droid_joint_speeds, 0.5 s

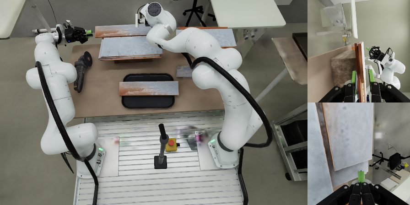R joints 39 35 -12 -76 -18 140 -44, 758 -32 172, 57 -2 -82, 82 -3 57, 0. L joints 15 57 15 -63 -95 74 35, 755 414 141, 16 -99 -2, 0 -2 100, 29. Camera -229 18 1069, 42 -1 -91, -6 -100 -2

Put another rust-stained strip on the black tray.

[0.00, -0.01, 0.00, 0.00, 0.00, 0.00, 0.00, 1.00, 0.02, 0.04, -0.02, 0.05, -0.02, -0.01, -0.02, 0.67]
